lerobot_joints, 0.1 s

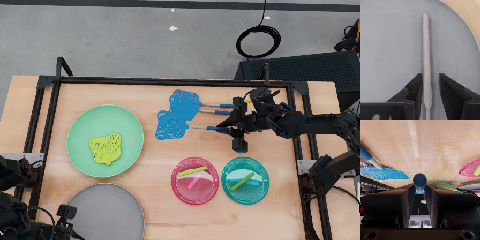R joints -45 90 27 17 -32 -28, 171 -161 63, 4 80 -59, -100 6 2, 12. L joints -60 74 23 -8 -29 -38, -188 259 52, -15 -65 -75, -97 24 -1, 17. Camera -189 -28 1021, 37 0 -93, 2 -100 1
{"right_j1.pos": -45.4, "right_j2.pos": 90.4, "right_j3.pos": 26.6, "right_j4.pos": 16.6, "right_j5.pos": -32.3, "right_j6.pos": -27.9, "right_grip.pos": 15, "left_j1.pos": -60.1, "left_j2.pos": 74.4, "left_j3.pos": 23.5, "left_j4.pos": -7.5, "left_j5.pos": -28.9, "left_j6.pos": -37.6, "left_grip.pos": 21}

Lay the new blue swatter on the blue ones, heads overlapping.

{"right_j1.pos": -56.6, "right_j2.pos": 97.5, "right_j3.pos": 29.8, "right_j4.pos": 15.2, "right_j5.pos": -39.1, "right_j6.pos": -38.4, "right_grip.pos": 0, "left_j1.pos": -59.5, "left_j2.pos": 76.7, "left_j3.pos": 22.1, "left_j4.pos": -3.8, "left_j5.pos": -28.3, "left_j6.pos": -37.6, "left_grip.pos": 21}
